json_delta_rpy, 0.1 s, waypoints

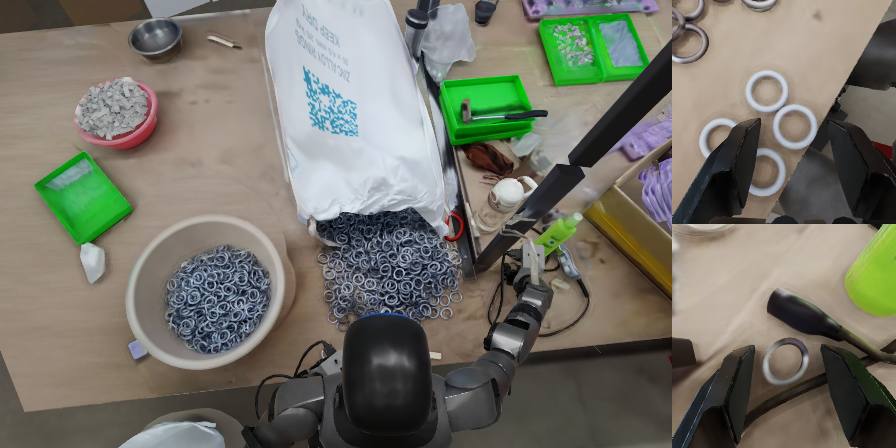R 324 -377 11, 65 -6 -76, -9 -100 0, 43. L 76 69 11, 36 -49 -80, -81 -59 0, 44. Camera -6 60 1084, 39 2 -92, 0 -100 -2

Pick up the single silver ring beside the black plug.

{"right": {"position": {"x": -1.4, "y": 0.5, "z": -2.8}, "rotation": {"roll": 0.4, "pitch": 0.2, "yaw": 0.3}, "grip": 0.11}, "left": {"position": {"x": -0.6, "y": 0.4, "z": -0.4}, "rotation": {"roll": 0.1, "pitch": 0.1, "yaw": 0.1}, "grip": 0.13}}
